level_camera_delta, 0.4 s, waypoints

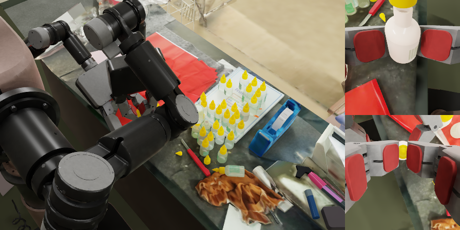R -109 845 733, -6 99 16, 94 0 33, 13. L -95 925 719, 61 58 -54, -66 -1 -75, 2. Camera 986, 0 76 65, 100 0 0

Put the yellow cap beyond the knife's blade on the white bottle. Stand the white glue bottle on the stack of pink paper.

R500503500500500500499 L500501500501500500498
